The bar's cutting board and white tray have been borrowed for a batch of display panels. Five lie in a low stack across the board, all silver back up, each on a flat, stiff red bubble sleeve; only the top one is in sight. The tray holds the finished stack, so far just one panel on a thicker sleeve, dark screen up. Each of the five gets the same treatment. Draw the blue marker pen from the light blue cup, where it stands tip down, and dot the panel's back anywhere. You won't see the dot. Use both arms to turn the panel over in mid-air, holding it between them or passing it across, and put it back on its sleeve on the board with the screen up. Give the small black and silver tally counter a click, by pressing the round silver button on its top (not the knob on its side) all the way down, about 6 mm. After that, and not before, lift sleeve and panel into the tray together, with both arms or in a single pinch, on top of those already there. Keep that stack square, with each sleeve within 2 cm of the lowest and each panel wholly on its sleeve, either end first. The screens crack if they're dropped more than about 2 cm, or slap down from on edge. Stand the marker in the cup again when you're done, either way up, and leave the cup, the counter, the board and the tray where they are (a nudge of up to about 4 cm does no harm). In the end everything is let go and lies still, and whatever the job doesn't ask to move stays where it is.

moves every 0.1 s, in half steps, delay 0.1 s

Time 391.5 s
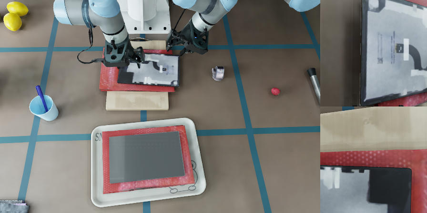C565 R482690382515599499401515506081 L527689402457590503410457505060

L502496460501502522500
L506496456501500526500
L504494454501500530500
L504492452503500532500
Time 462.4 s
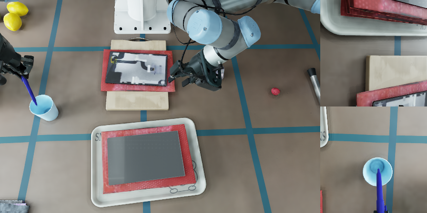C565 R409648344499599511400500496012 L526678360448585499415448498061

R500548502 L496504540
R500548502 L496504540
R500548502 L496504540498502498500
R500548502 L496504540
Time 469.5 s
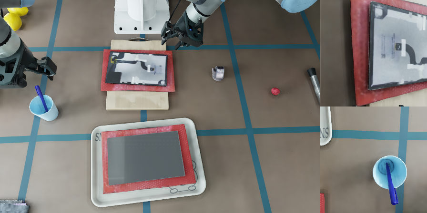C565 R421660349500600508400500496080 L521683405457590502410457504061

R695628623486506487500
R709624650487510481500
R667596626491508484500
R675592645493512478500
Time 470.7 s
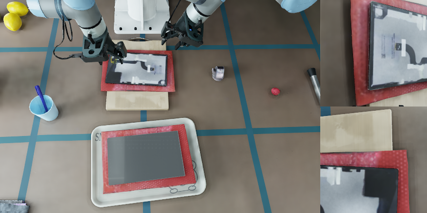C565 R466685383516599499401516505080 L521683405457590502410457504061

R500504504
R500504502
hold
hold
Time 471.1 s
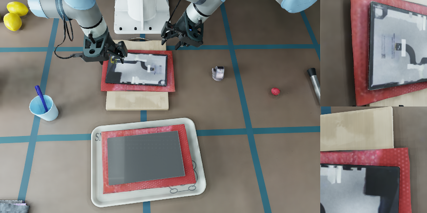C565 R466685384516599499401516505080 L521683405457590502410457504061

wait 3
R498504500 L500508502
R498512500 L500516502
R498518500 L500524502
R498524500 L500532502
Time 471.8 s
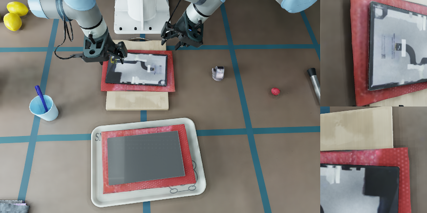C565 R466686383516599499401516505080 L521684405457590502410457504061

R500528500 L500534502
R500528500 L500536502
R500528500 L502536502
R500526500 L502534502
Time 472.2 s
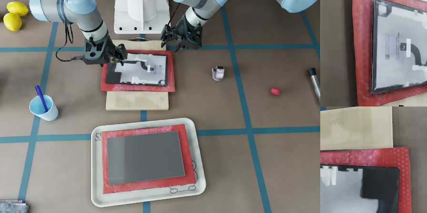C565 R465690383516599499401516505080 L521688405457590502410457504061

R502522500 L500530502
R502520500 L498526502
R508514500 L492520502
R514508501 L486514503
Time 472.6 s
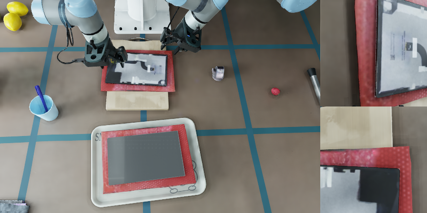C565 R465692383516599499401516505080 L521691405457590502410457504061

R520504501 L482508503
R524502501 L478504503
R530500499 L482502503
R536500499 L486500501
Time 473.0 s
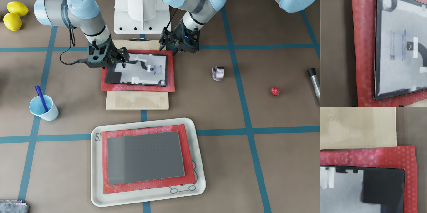C565 R468693383516599499401516505080 L519692405457590502410457504061

R540500500 L492500502
R542500500 L494500502
R544500500 L496500502
R544498500
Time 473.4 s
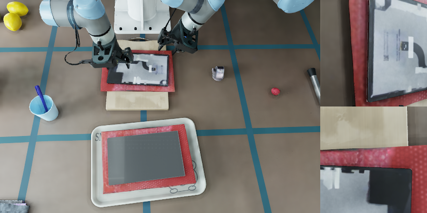C565 R472693383516599499401516505081 L518692405457590502410457504061

R546498500
R548498500
R550498500
R544498500
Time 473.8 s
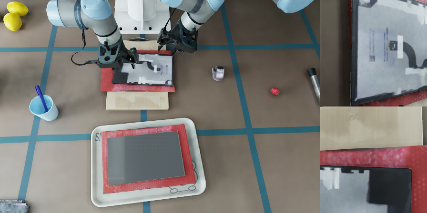C565 R477693383516599499401516505081 L518692406457590502410457504061

R534498499
R522500501
R514500501
R508500500
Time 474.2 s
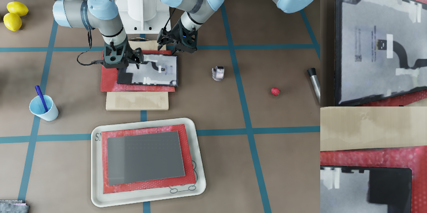C565 R481693383516599499401516505081 L518692406457590502410457504061

R504498500 L512500498
R504498500 L524500499
L536500497
L534500497
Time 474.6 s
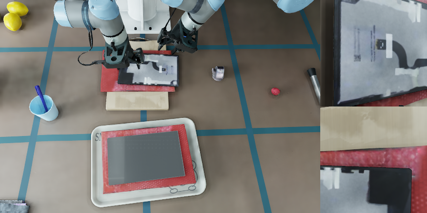C565 R481693383516599499401516505081 L519692406457590502410457504061

L538498497
L542498498
L546498498
L538498497
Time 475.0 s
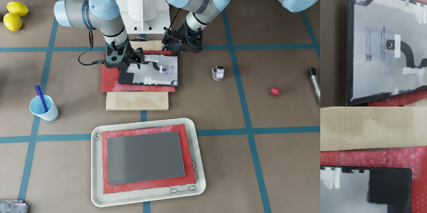C565 R482693383516599499401516505081 L524692406457590502410457504061

L526500491
L517500487
L509500480
L505500476
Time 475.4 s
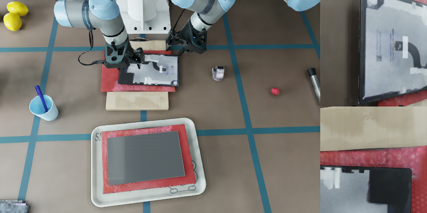C565 R482693383516599499401516505081 L526692405457590502410457504061

L505498470500500506500
L501496464500500512500
L502494460499500518500
L506496458501500522500
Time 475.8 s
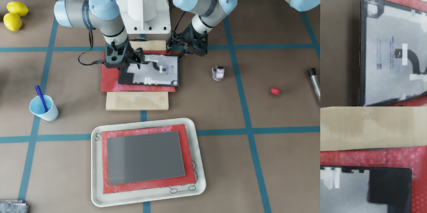C565 R482693383516599499401516505081 L526692401454589502411454504061

L506494456501500526500
L504492456501500528500
L504492456501500528500
L504492456501500528500
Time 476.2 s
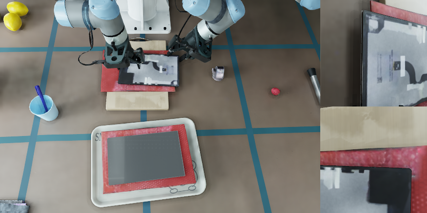C565 R482693383516599499401516505081 L527691396445583503417445504061

L504492454501500528500
L504492454501500528500
L506494454501500528500
L506494454501500526500
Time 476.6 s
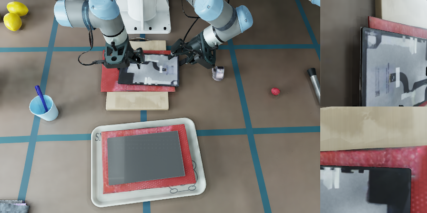C565 R481693383516599499401516505081 L527690391435576503424435503061

L506494454501500526500
L506494456501500526500
L504496458501500526500
L500496460501500526500
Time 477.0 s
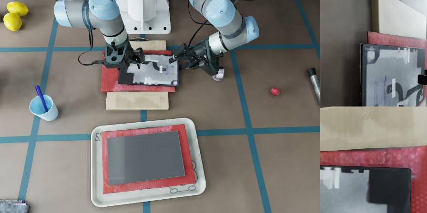C565 R481693383516599499401516505081 L527689385427568503432427503061

L491500470501500520500
L485504477501500514500
L480506487502500508500
L478508493
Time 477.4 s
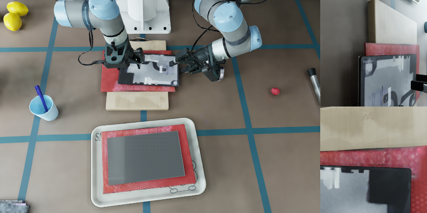C565 R481693383516599499401516505081 L525689382422562503438422503061

R502498500500500496500 L480496495
R504496500500500492500 L486488497
R496488502500500492500 L492474500501500516500
R488480500 L500464500501500532500
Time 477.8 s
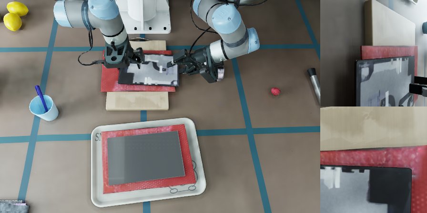C565 R482693383518598499402518505081 L523689381421561504439421502061

R488482500 L500464500501500532500
R482478497498500498480 L504460498500500542500
R476478499498500498480 L508456498502500550500
R468480499498500496480 L508454498502500548500
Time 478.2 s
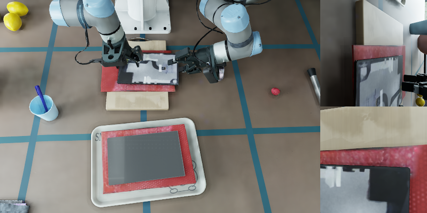C565 R480690383520598499402520504081 L523685382412548504452412502061

R462480499498500494490 L506452498502500544500
R460482498500500492492 L506456498503500534500
R458484498500500490500 L504460498501500526500
R458484498500500488500 L506470498501500516460
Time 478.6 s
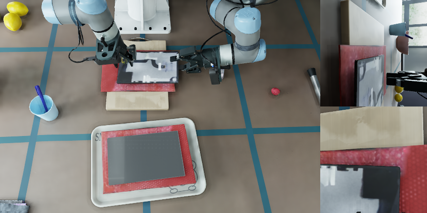C565 R476688383522597499403522504060 L523679382405532505468405501061

R456486498500500488500 L506478498500500510460
R456486498498500488500 L506484498500500506460
R456486498498500488500 L506488498
R458486500498500488500 L506490498500498502460
